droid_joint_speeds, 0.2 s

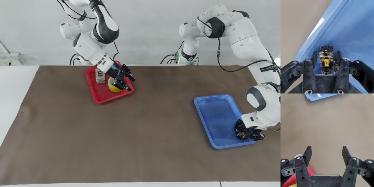R joints 21 -6 7 -131 62 145 -92, 489 -46 205, 17 69 -71, 97 -25 0, 66. L joints 0 39 10 -81 -8 120 60, 704 568 24, -1 1 -100, -70 -72 0, 48. Camera 1043 -24 889, -59 3 -81, 2 100 2

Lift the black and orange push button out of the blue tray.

[0.00, 0.00, 0.00, 0.00, 0.00, 0.00, 0.00, 0.26, 0.03, -0.01, -0.02, 0.00, -0.01, -0.01, 0.02, 0.50]
